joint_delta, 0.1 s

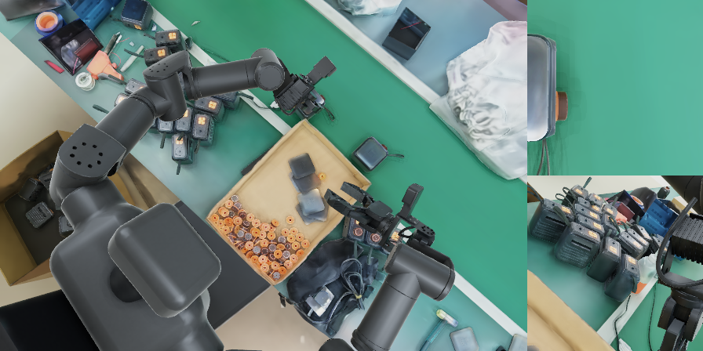R joints -49 -39 39 -84 -44 64 75, 447 -77 239, -24 89 -38, 69 -12 -71, 84. L joints -53 28 -50 -66 95 53 51, 602 202 66, 43 2 -90, 6 -100 0, 73. Camera 229 -59 1209, 8 12 -99, 81 -58 0

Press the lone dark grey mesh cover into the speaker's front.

R500500500500500500500501 L501498496505493497494489
